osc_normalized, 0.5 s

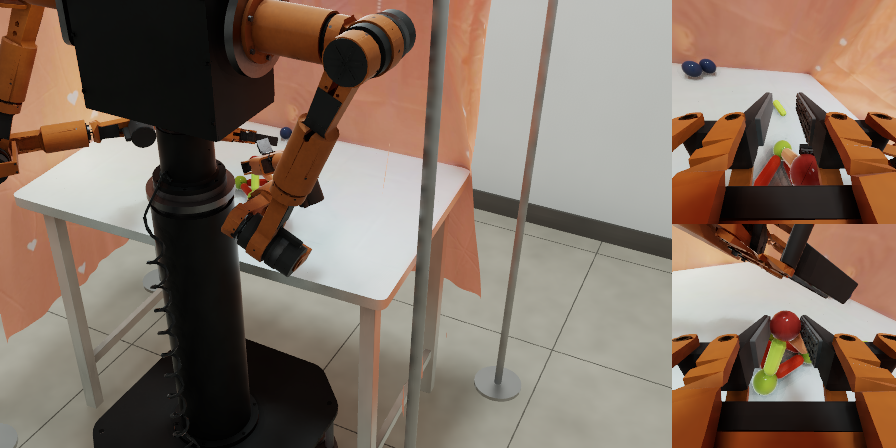R 387 112 89, 56 69 -46, 80 -59 8, 34. L 455 118 115, 71 -60 -37, -47 -80 37, 27. Camera -1054 -867 1056, 74 39 -55, 47 -88 0

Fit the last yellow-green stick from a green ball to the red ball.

[0.000, 0.000, 0.000, 0.000, 0.000, 0.000, 0.22, 0.124, -0.139, 0.040, 0.112, 0.313, 0.106, 0.22]
